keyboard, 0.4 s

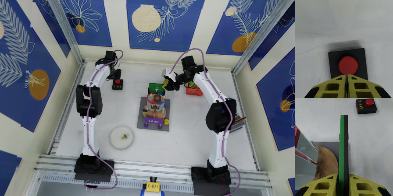R 112 771 553, -76 65 9, 11 0 99, 10. L -191 859 685, 6 91 42, 99 0 -12, 0. Camera 946, 2 85 52, 100 -2 0

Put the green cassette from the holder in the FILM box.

R> r14 s3 i2 j1 x10
